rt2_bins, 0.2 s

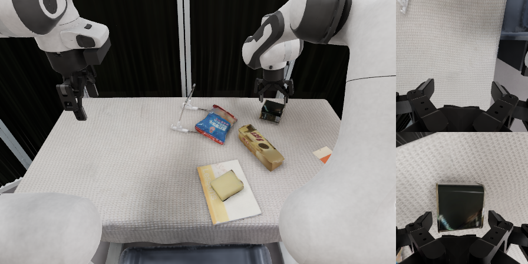R 658 -313 81, -9 -16 -98, -41 -89 19, 85. L 333 256 316, 0 2 -100, -100 -2 0, 85. Camera -141 -16 669, 73 1 -69, 0 -100 -2

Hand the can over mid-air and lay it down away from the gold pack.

0 128 128 122 128 127 128 0 128 128 128 128 128 128 0
